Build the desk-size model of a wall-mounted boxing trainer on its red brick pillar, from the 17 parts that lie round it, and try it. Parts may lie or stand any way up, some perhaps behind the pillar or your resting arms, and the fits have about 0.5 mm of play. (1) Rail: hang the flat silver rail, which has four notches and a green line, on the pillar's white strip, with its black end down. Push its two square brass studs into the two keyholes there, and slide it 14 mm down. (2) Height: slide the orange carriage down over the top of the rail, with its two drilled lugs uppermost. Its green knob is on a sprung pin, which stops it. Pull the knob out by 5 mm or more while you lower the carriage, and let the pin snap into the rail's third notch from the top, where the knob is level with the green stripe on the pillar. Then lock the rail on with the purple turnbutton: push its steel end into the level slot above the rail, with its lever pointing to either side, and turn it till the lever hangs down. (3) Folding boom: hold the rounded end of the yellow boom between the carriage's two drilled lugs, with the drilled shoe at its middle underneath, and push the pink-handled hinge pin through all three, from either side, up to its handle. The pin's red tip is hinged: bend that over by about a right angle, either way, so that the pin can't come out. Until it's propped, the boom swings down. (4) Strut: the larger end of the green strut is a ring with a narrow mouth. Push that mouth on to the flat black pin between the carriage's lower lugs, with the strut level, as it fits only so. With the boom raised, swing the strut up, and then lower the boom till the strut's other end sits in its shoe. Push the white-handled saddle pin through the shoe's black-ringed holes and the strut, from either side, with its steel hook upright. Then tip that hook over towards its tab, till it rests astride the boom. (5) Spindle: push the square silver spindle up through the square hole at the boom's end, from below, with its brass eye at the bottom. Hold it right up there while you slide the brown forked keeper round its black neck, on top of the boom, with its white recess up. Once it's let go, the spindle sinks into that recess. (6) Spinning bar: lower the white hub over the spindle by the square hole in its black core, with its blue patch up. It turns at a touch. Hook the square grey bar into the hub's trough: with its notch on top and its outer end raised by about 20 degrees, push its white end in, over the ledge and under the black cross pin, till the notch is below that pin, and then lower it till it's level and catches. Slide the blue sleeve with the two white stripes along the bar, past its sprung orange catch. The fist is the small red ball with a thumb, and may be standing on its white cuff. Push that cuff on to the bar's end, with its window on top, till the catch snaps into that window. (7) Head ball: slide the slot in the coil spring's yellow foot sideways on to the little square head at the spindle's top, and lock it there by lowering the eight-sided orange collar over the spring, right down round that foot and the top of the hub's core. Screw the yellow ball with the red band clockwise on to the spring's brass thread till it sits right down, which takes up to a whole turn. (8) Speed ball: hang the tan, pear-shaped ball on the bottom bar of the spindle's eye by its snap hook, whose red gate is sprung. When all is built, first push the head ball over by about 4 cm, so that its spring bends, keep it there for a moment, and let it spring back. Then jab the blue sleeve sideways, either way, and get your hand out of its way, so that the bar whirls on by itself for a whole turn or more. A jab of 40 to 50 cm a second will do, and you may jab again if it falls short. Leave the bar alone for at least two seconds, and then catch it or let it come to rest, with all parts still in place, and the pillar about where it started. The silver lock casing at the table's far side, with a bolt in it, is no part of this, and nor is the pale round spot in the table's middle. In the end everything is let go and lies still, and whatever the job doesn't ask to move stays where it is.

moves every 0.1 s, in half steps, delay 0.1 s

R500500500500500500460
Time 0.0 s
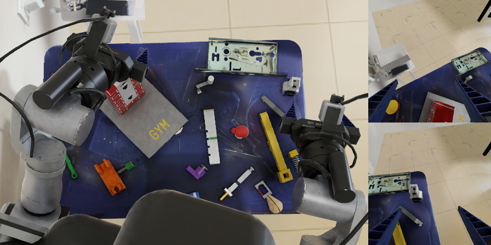C579 R577758308512559580599501484104e551721191 L470729339533560573591500459103e429722240

R500500500500500500460
R500500500500500500460
R500500500500500500474
R500500500500500500487
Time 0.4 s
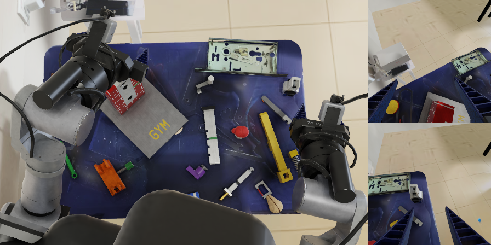C579 R577758308512559580599501484053e551721191 L470729339533560573591500459103e429722240

hold
hold
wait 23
R490504502e500500500
R466512504496496501500e502500502
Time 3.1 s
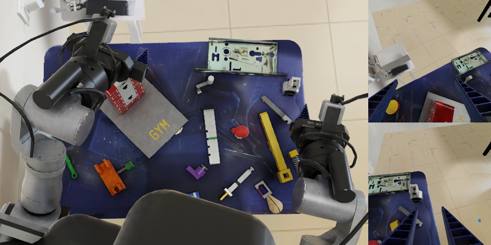C579 R577758308512559580599501484045e551721191 L470729339533560573591500459103e429722240

R429522504492490502500e507500503
R402530504490486502500e509500504
R380538497490484502500e511500504
R370542487488484501500e513498503
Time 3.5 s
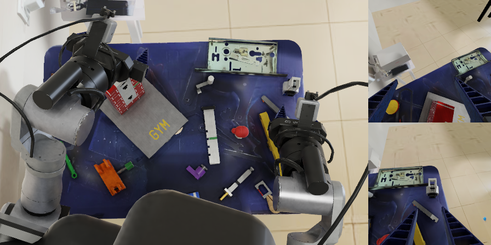C579 R562763309507563577600502490045e553721191 L470729339533560573591500459103e429722240

R363544474488482501500e513498503
R366542463491480498500e513498501
R378542450491482496500e514498497
R391536447493484497500e512498499
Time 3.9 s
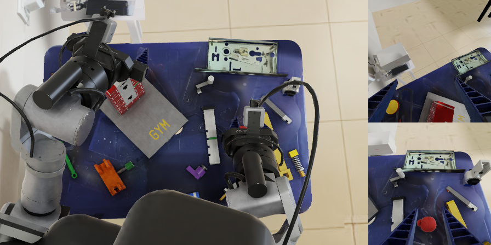C579 R535772303499569573600501501045e555721192 L470729339533560573591500459103e429722240

R411528451496486499500e512498497
R437522457496490499500e508498498
R463512474498494498500e506498499
R485506489e502500502
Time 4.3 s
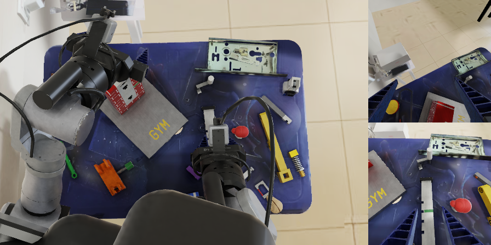C579 R519777294493571570600500509045e557720191 L470729339533560573591500459103e429722240

R497502497
hold
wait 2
R500512510
R500524518500498498500
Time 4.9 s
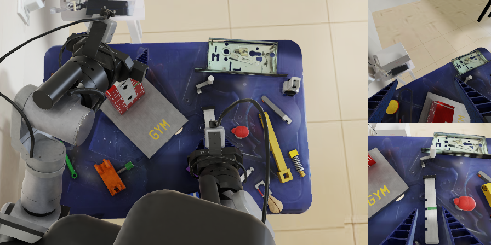C579 R518778293493571570600500510045e558720192 L470729339533560573591500459103e429722240

R499528525
R501526524e512500534
R501522520e515500531
R499518515500496498500
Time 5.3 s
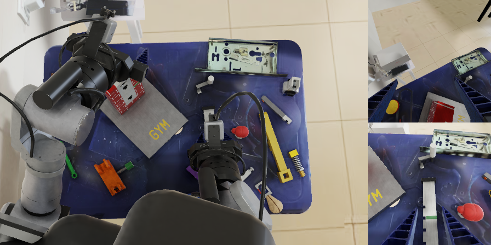C579 R518783298493571570599499510045e558721197 L470729339533560573591500459103e429722240

R497510507
R497508507
R497510507
R496510509
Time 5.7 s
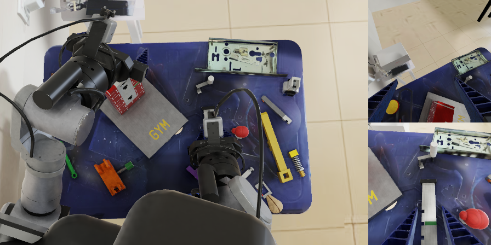C579 R518785300493571570599498512045e559721200 L470729339533560573591500459103e429722240

R496510511e511498522
R498510511e514496524
R499508506
R498504502
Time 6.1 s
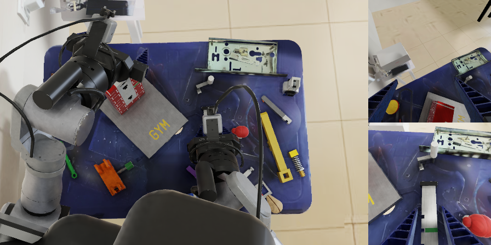C579 R518787302493571570599499511045e560720203 L470729339533560573591500459103e429722240

hold
hold
hold
R498500498498500502460
R498500500500500502460
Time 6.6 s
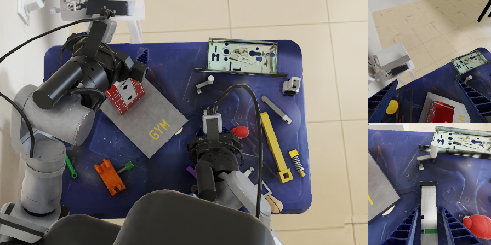C579 R517787302493572569599499512038e560720204 L470729339533560573591500459103e429722240

R500498502500500500471
R502500500500500500476
R500500500500500500476
R500500500500500500475
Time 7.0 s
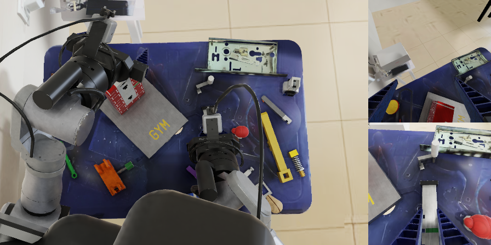C579 R517788302492572569599499512026e561720204 L470729339533560573591500459103e429722240

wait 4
R500486500
R500470500
R497454503502504510490
R495444503504510518490
R492454502504514526490
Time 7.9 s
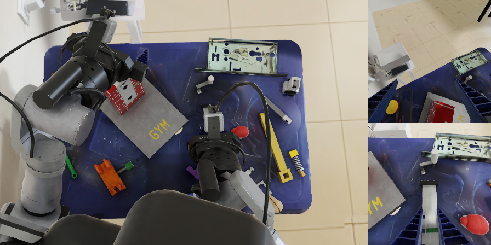C579 R517781302491571570599503510026e562720203 L470729339533560573591500459103e429722240

R490468502504514534490e519494485
R495476503502514534490e523494484
R495476505502512534490
R494476508502512534490
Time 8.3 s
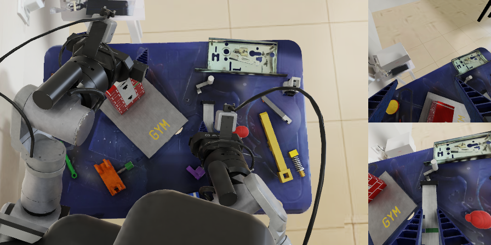C579 R515774302481566573596527500026e565719199 L470729339533560573591500459103e429722240

R499480506500512535490
R498480509498510537490
R502482510498510535490
R503484512497510533490
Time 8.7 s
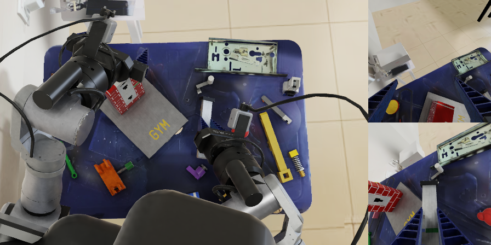C579 R513769304470560574585553492026e569717197 L470729339533560573591500459103e429722240

R503486512495508534490
R506488515494506536490
R506488517493504534490
R508490517491504533490
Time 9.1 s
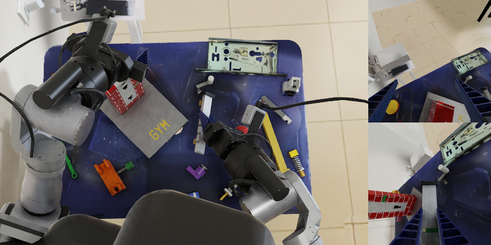C579 R513766306458553574566573486026e576714199 L470729339533560573591500459103e429722240

R504492516490502535490
R504496518487500534490
R506498517486500530490
R497496513487498525490
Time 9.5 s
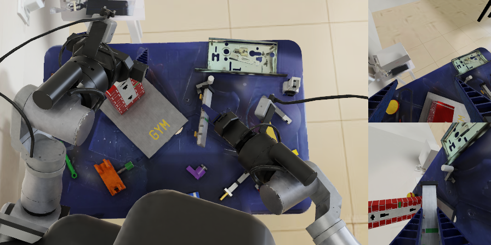C579 R513764310446546570544587477026e587707209 L470729339533560573591500459103e429722240

R506504509489498515490
R511504512486504511490
R506504509493498514490
R503500512491496523490e444570451
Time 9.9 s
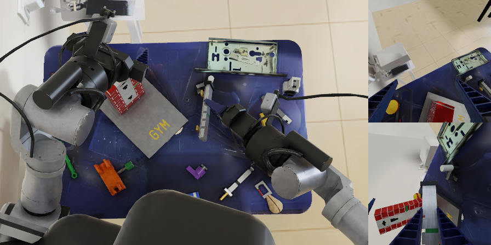C579 R514764312441545567533589469026e593699220 L470729339533560573591500459103e429722240

R510494518479500535490e447554473
R518494527475506532490
R510496524476504528490
R503498520473502525490
